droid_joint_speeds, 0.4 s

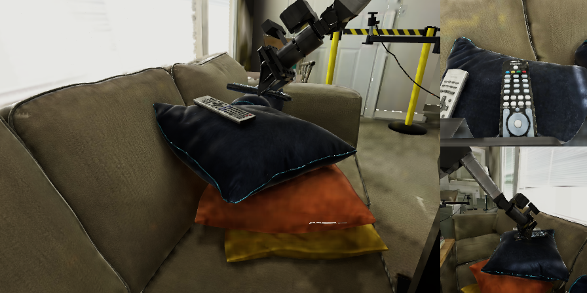R joints 0 141 90 10 -5 12, 582 27 -71, 75 9 -65, -7 -98 -21, 45. Camera 255 779 112, 49 -78 -40, -84 -54 1

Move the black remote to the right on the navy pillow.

[0.03, -0.01, -0.19, 0.04, 0.40, 0.27, 1.00]
